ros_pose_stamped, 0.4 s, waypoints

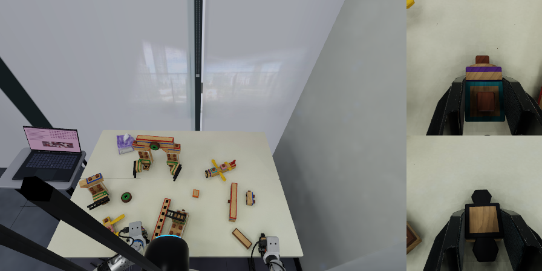R 193 -381 14, 85 -3 -53, -4 -100 0, 31. L 236 186 28, 68 14 -72, 19 -98 -1, 31. Camera -62 -68 1000, 68 -4 -73, -3 -100 2
right_pose: {position: {x: 0.1933, y: -0.3805, z: 0.0140}, orientation: {x: 0.875, y: -0.019, z: 0.484, w: 0.009}}
right_gripper: {position: 0.0307}
left_pose: {position: {x: 0.2355, y: 0.1861, z: 0.0279}, orientation: {x: -0.923, y: -0.086, z: -0.372, w: 0.040}}
left_gripper: {position: 0.0312}

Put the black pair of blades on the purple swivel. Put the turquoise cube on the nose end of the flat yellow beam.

right_pose: {position: {x: 0.2616, y: -0.2928, z: 0.1060}, orientation: {x: 0.787, y: 0.117, z: 0.595, w: -0.114}}
right_gripper: {position: 0.0000}
left_pose: {position: {x: 0.3439, y: 0.1754, z: 0.1049}, orientation: {x: -0.833, y: -0.050, z: -0.544, w: -0.085}}
left_gripper: {position: 0.0000}
